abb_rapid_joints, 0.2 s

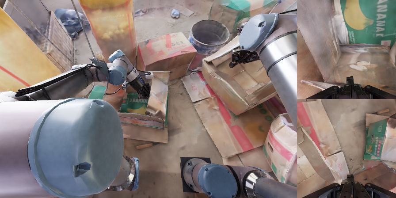R joints -93 -83 -100 -79 99 1, 472 -366 505, 14 14 -98, 3 99 15, 0. L joints -86 -101 -117 -79 59 113, 391 6 281, -36 -55 -75, 93 -27 -25, 0. Camera 82 0 945, 42 3 -91, 3 -100 -1
T_ROB_R: MoveAbsJ [-92.8,-83.4,-100.3,-78.8,98.7,1.0], vmax, fine, tool0;
T_ROB_R: g_MoveTo 0.3;
T_ROB_L: MoveAbsJ [-86.2,-101.3,-117.4,-78.6,58.9,113.4], vmax, fine, tool0;
T_ROB_L: g_MoveTo 0.3;

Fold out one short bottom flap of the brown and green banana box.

T_ROB_R: g_MoveTo 0.0;
T_ROB_L: MoveAbsJ [-87.9,-99.9,-116.2,-80.1,58.0,111.4], vmax, fine, tool0;
T_ROB_L: g_MoveTo 0.0;
